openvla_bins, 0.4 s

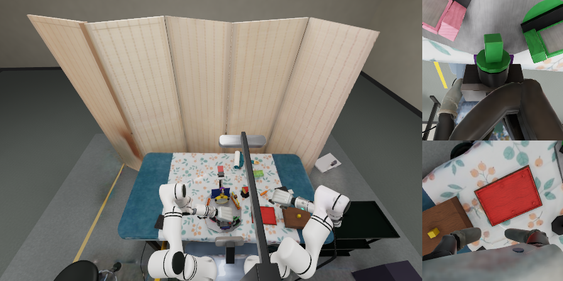R 405 395 1048, 2 71 71, -87 -34 36, 32, tips 1 94 118, -11 125 144, -15 84 77, -31 79 71, -50 84 67. L 88 518 1062, 6 96 27, 100 -7 5, 71, tips 32 81 136, 47 140 143, 39 79 81, 55 75 68, 71 79 61. Camera 1216, -1 -70 -72

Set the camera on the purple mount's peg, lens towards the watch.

128 128 128 128 128 128 90 128 128 128 128 128 128 128 128 128 128 128 128 128 128 128 128 133 134 128 128 128 66 128 128 128 128 128 128 128 128 128 128 128 128 128 128 128
